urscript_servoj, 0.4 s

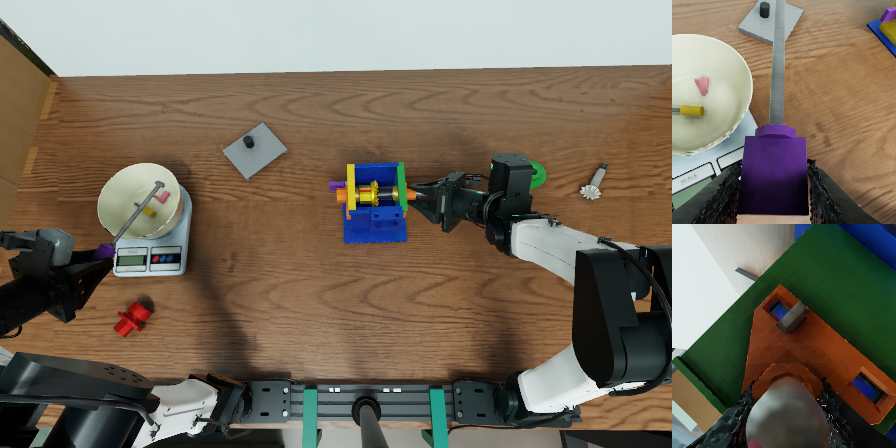R joints 5 104 45 17 -52 92, 383 -92 98, 41 82 -41, -69 -2 -72, 27. L joints 67 93 81 -89 50 97, 216 428 235, 66 -40 -63, -45 -89 9, 26. Camera 68 33 799, 34 4 -94, 0 -100 -4
servoj([0.0835, 1.8210, 0.7814, 0.2992, -0.9096, 1.6074]) # right
rq_move(180) # right
servoj([1.1653, 1.6169, 1.4092, -1.5536, 0.8805, 1.6944]) # left
rq_move(184) # left

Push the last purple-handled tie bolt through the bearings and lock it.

rq_move(187) # right
servoj([0.7532, 1.6718, 1.4896, -1.5738, 0.8590, 1.8168]) # left
rq_move(255) # left
